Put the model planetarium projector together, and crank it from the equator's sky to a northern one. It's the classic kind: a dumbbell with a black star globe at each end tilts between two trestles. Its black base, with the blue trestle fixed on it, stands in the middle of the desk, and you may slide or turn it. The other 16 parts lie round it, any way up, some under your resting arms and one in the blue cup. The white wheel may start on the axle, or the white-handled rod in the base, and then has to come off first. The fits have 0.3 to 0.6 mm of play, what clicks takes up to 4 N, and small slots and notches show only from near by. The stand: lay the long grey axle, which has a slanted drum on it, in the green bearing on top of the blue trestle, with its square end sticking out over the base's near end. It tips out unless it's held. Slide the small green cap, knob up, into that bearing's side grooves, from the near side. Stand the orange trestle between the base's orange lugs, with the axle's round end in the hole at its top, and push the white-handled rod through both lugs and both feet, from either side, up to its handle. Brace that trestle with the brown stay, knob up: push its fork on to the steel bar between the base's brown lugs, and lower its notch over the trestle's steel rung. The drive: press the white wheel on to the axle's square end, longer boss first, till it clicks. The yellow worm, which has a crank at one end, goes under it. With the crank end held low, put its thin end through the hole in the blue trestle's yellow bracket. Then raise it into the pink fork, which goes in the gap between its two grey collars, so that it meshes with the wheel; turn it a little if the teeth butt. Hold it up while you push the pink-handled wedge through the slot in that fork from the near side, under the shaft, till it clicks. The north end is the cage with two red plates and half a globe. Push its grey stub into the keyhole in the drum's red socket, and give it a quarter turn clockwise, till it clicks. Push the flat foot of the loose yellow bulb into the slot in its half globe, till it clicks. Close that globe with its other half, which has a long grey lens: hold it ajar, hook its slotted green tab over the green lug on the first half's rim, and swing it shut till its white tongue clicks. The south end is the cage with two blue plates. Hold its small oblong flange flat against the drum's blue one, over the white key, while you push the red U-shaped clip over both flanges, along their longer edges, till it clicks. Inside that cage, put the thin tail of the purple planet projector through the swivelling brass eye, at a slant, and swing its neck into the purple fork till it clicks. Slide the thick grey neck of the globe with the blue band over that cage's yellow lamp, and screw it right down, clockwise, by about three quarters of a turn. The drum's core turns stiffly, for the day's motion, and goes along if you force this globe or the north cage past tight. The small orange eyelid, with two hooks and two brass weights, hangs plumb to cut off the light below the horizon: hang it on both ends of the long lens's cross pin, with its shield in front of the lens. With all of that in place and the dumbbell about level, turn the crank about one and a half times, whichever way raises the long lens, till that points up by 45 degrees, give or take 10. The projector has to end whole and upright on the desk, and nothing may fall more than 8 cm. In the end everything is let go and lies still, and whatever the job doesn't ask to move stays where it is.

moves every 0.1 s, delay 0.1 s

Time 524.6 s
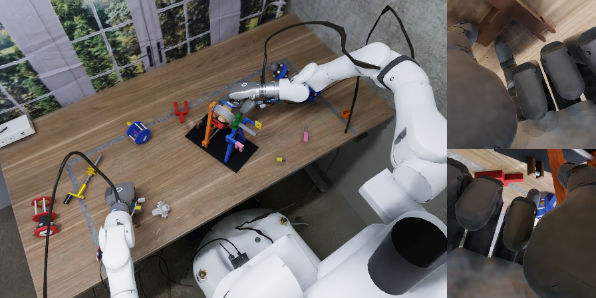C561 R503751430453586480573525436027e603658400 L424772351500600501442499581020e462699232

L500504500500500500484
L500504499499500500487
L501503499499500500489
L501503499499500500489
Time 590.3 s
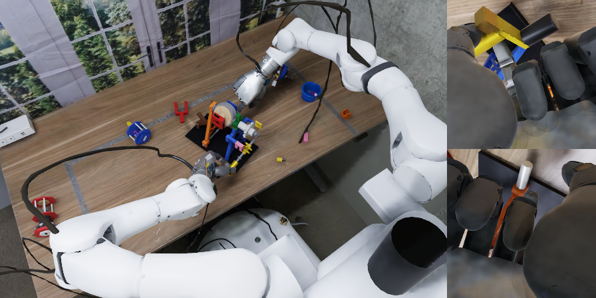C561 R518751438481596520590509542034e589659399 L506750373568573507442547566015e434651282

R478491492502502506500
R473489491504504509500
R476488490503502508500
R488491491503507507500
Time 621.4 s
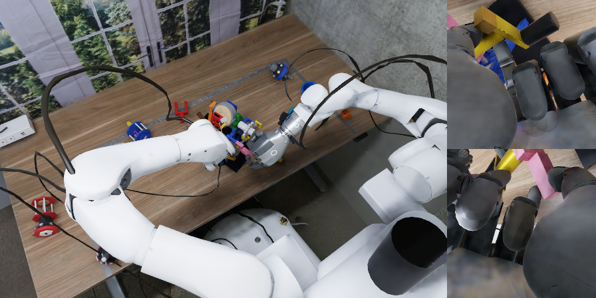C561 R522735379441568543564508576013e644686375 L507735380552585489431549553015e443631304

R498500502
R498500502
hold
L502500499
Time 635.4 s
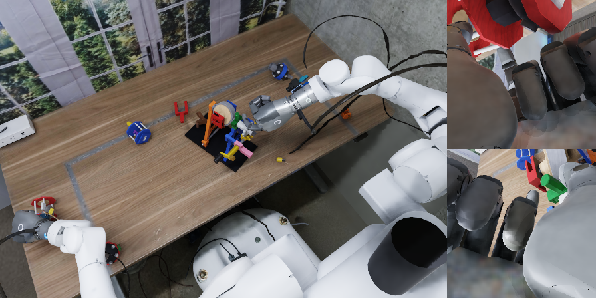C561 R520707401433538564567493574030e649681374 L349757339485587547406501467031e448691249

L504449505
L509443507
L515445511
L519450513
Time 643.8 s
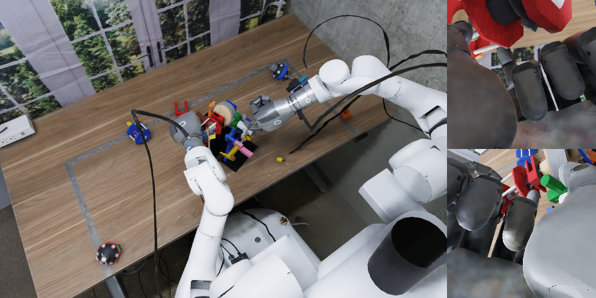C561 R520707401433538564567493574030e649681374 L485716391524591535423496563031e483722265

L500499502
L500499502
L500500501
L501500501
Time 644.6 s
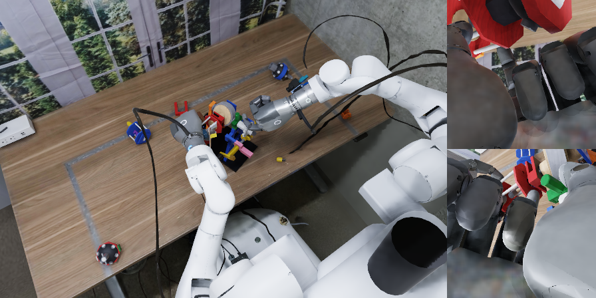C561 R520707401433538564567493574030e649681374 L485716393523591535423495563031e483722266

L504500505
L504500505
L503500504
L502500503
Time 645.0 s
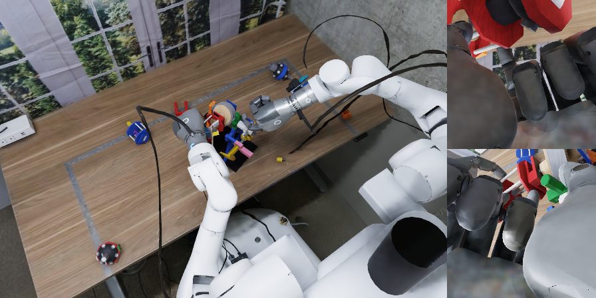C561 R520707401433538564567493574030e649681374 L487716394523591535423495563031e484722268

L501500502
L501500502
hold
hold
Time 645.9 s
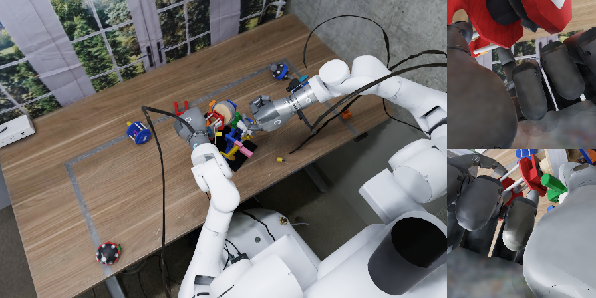C561 R520707401433538564567493574030e649681374 L487716395519590540423488563031e485722266

L505503495511501514490
L505504495510501514490
L505505495510502513490
L504506495510502514490
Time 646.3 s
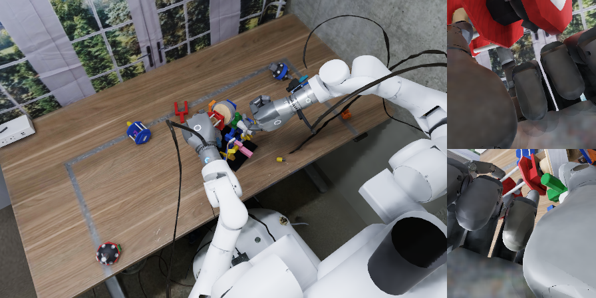C561 R520707401433538564567493574030e649681374 L489716394502584554429463560031e487723254

L504507495510501514490
L504507495510501514490
L503507496510502514490
L503507496510502514490
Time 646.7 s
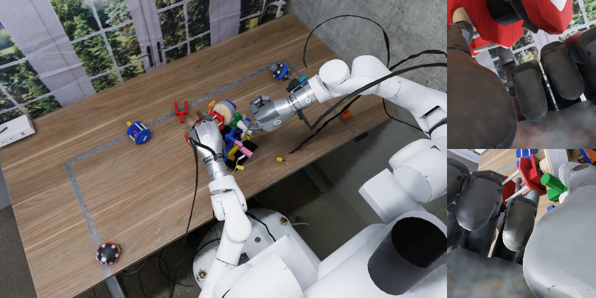C561 R520707401433538564567493574030e649681374 L490717393488573567439441553030e487721246

L502508496510501514490
L502508497510501514490
L502508497510501514490
L501508498510501514490
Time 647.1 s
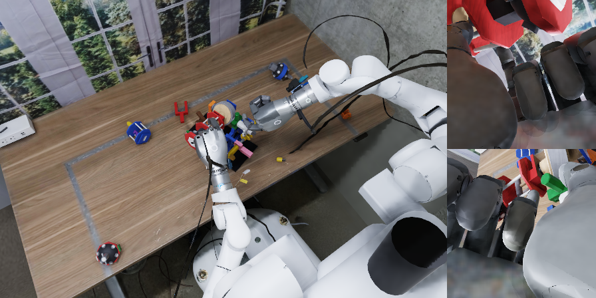C561 R520707401433538564567493574030e649681374 L491718392476557578454422543030e488721243

L501508498510501513490
L500508499510501514490
L500508499510501514490
L500508499510501514490
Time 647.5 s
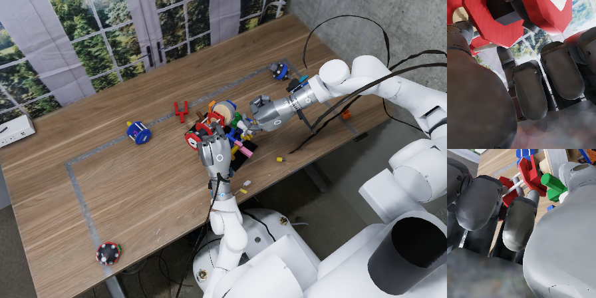C561 R520707401433538564567493574030e649681374 L492720391468538587471409530030e488721244

L499508500510501514490
L499506501506501508490
L498504501501500503490
L499502500
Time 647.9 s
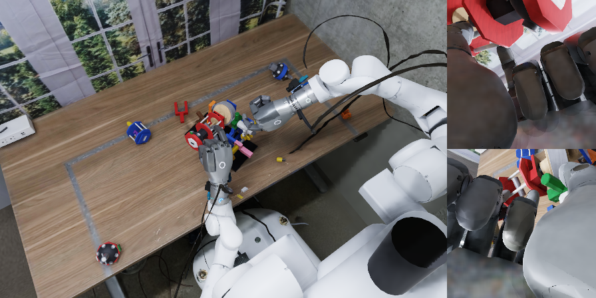C561 R520707401433538564567493574030e649681374 L492721390465523591485403519030e489722248

hold
L499502500
L499502500
L499502500
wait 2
L500501500500500500521
L500501500500500500521
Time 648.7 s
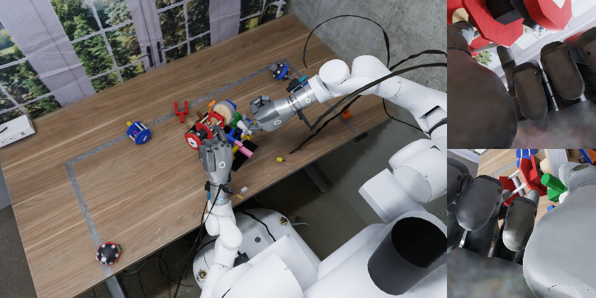C561 R520707401433538564567493574030e649681374 L492721391465523591486403519030e489722249

L500501500500500500517
hold
hold
hold
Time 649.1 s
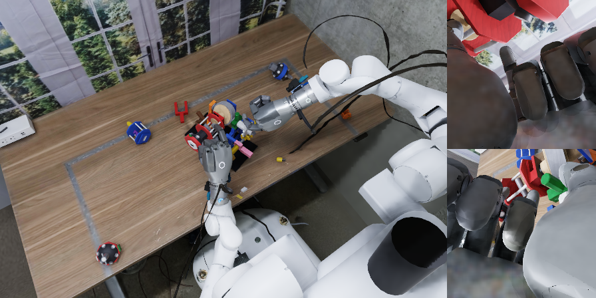C561 R520707401433538564567493574030e649681374 L492722391465524591486403520046e489722249

hold
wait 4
L502498494
L505497487
L506493479499501497500
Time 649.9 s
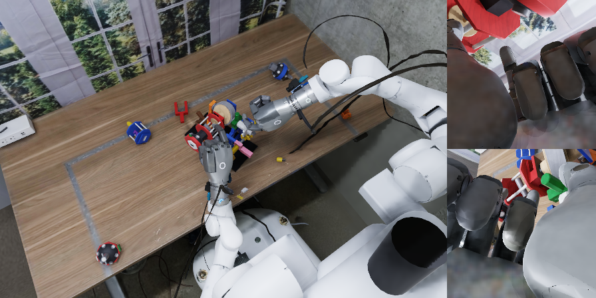C561 R520707401433538564567493574030e649681374 L493721389465523591486403519046e489722247

L506489475499502494500
L501487481499503488500
L496489489499504483500
L493489494499505482500
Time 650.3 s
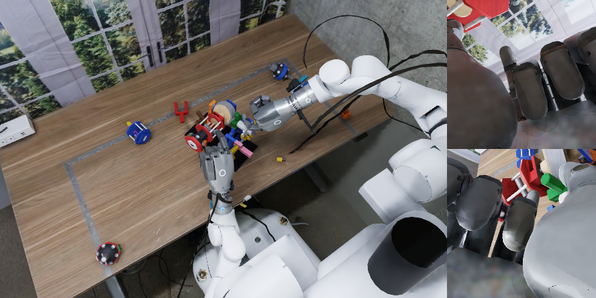C561 R520707401433538564567493574030e649681374 L494718382472529591473406522046e487719239

L492489496500506482500
L491490497500505483500
L491491497499505483500
L492493497499505483509
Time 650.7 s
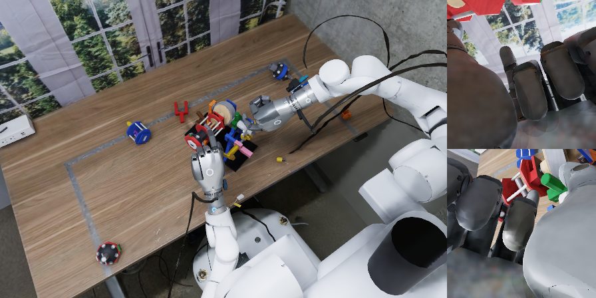C561 R520707401433538564567493574030e649681374 L490714381490537592448419527046e485717234

L491494497500505483509
L491496497499505483512
L491496497499505483509
L491497497499505483511e502496491
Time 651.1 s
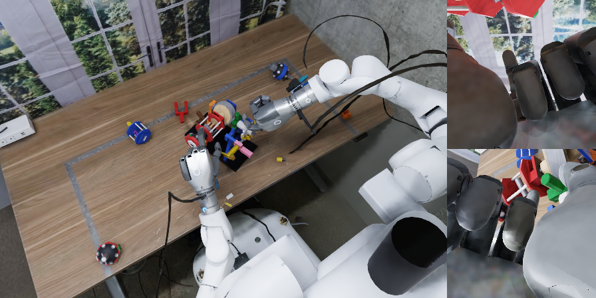C561 R520707401433538564567493574030e649681374 L487714380505539592432433532060e483715231

L491498497499505483508e503497491
L489500497500505483511
L490501497500505483509
L489504497499505483511
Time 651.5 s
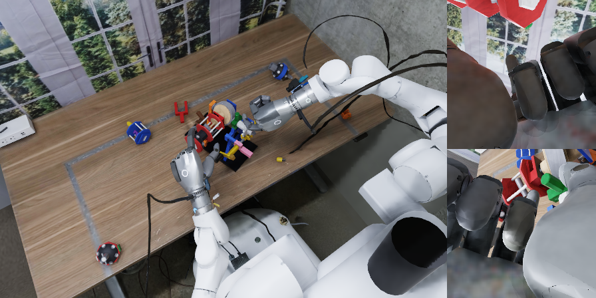C561 R520707401433538564567493574030e649681374 L484713379523536591420454538074e483713229

L490504497498505483508
L490506498498505483507
L490506498499505483500
L490508497499505483500
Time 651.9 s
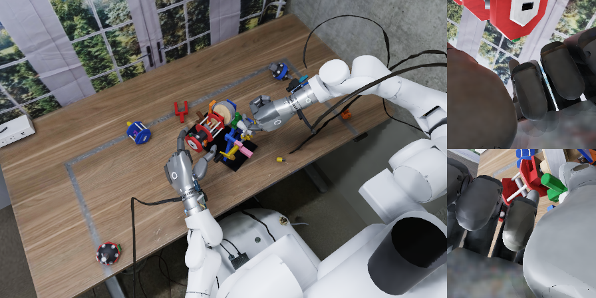C561 R520707401433538564567493574030e649681374 L481715379539529587414478546086e482712227

L490509497499505484500
L490511498499505484500
L490512498498505483500
L490512498498505483500
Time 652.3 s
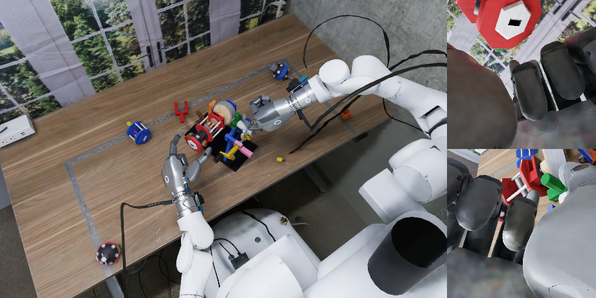C561 R520707401433538564567493574030e649681374 L477719378552518584415501553087e481711226

L490511497499505484500
L493508498499503491500
L494507499499502494500e504503501
L496506499500503493500e505503502
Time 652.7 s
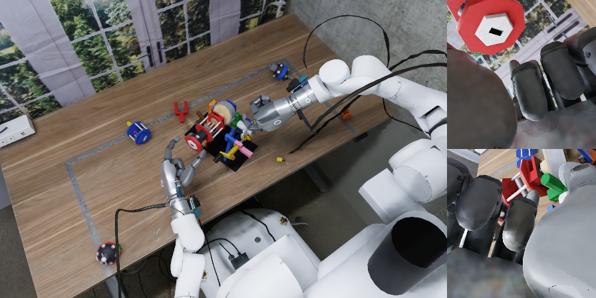C561 R520707401433538564567493574030e649681374 L475723377559509580420519557087e481711226

L494508499500502492500
L495506499499501494500
L496505500500501495500
L497506500500502495500
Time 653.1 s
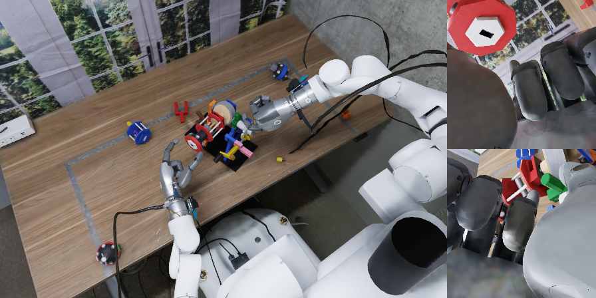C561 R520707401433538564567493574030e649681374 L473725377562503578424527559087e482712227

L497507500499502496500
L499503500
hold
hold
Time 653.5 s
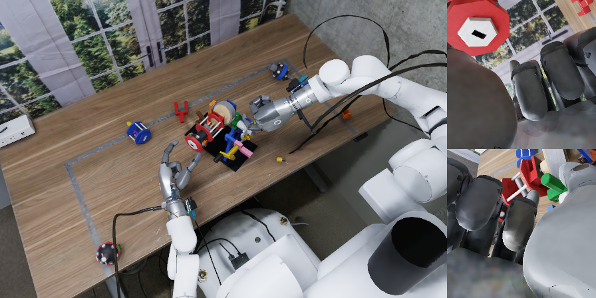C561 R520707401433538564567493574030e649681374 L472727377564501577426531560087e482712228

hold
L503500504
L506500508
L508500509
L508500508
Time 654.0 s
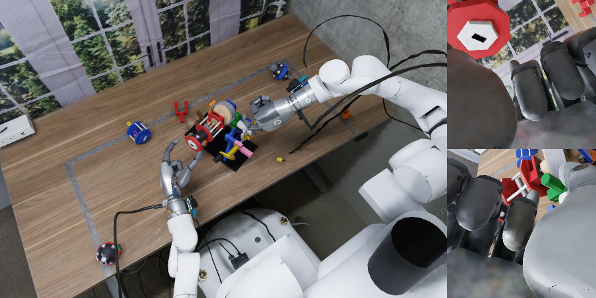C561 R520707401433538564567493574030e649681374 L473727379564501577426531560087e482713229

L506500507
L506500506
L505500506
L505501506
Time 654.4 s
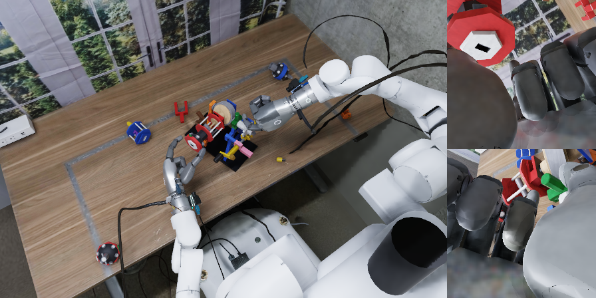C561 R520707401433538564567493574030e649681374 L476727381564501577427531561087e483714231

L504500505
L502501502500500500460
L501501501500500500460
L501501500500500500460
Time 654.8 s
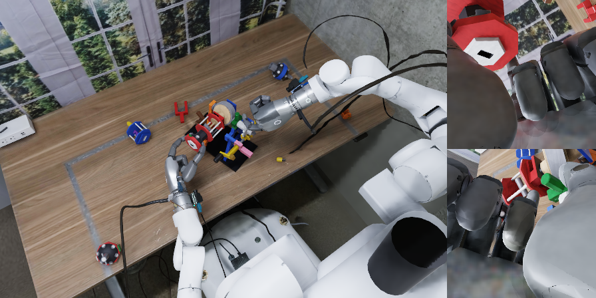C561 R520707401433538564567493574030e649681374 L477727382564501577427531561065e483715232

L501501500500500500460
L501501500500500500460
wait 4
L500501501502500503490
L500501501505500506490
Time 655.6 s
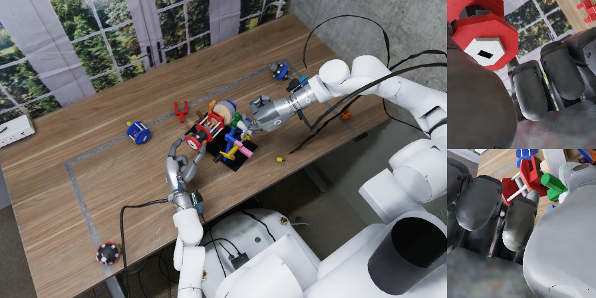C561 R520707401433538564567493574030e649681374 L477727382564501577426529561065e484715232

L500501501506500507490
L500502501506500507490
L499502501506500507490
L499502502506500507490
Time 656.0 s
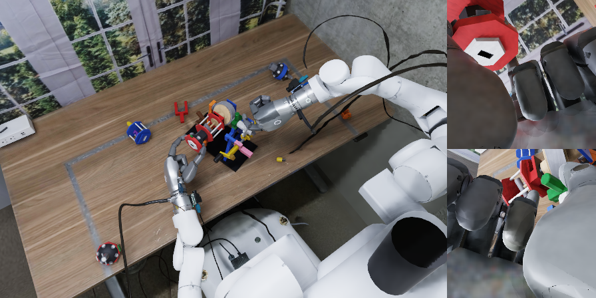C561 R520707401433538564567493574030e649681374 L477727383564500577424515563065e484717236

L499501502506500507490
L499501502506500507490
L499501502506500507490
L499501502506500508490
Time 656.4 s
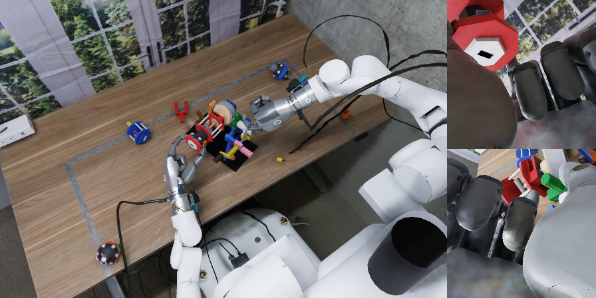C561 R520707401433538564567493574030e649681374 L477728383563500577423501563065e484719242

L499501502506500508490
L500501502506500507490
L500501501503500504490
hold
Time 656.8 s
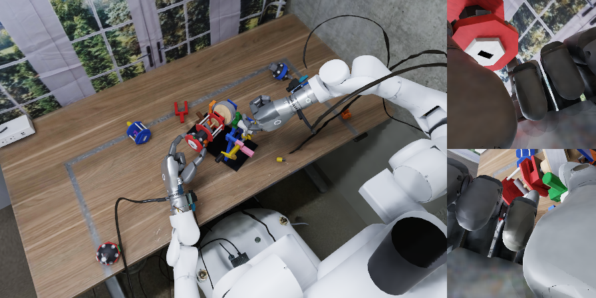C561 R520707401433538564567493574030e649681374 L477727383563500577423489563065e484720246

hold
hold
L499501500500500500520
L499501500500500500520
